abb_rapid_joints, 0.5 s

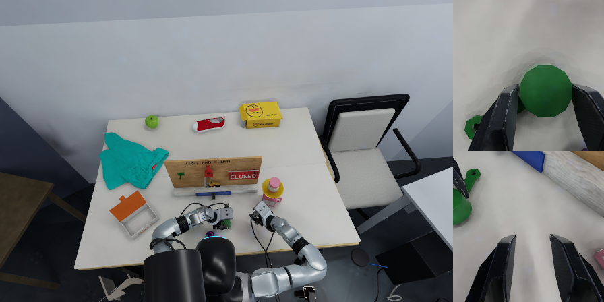R joints -28 -78 36 -16 64 18 14, 307 -154 65, 58 57 -58, 70 -71 0, 29. L joints -79 36 -71 3 -46 49 -29, 279 -29 25, 2 -52 -86, -100 -7 2, 43. Camera -82 -23 1177, 55 -2 -84, -5 -100 -1
T_ROB_R: MoveAbsJ [-28.2,-77.7,35.6,-15.9,64.0,18.2,14.2], vmax, fine, tool0;
T_ROB_R: g_MoveTo 29.5;
T_ROB_L: MoveAbsJ [-78.6,35.7,-71.4,3.2,-46.0,49.3,-29.2], vmax, fine, tool0;
T_ROB_L: g_MoveTo 42.6;

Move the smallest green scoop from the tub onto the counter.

T_ROB_R: g_MoveTo 30.0;
T_ROB_L: MoveAbsJ [-77.9,34.7,-71.8,4.4,-45.1,48.1,-28.7], vmax, fine, tool0;
T_ROB_L: g_MoveTo 31.8;
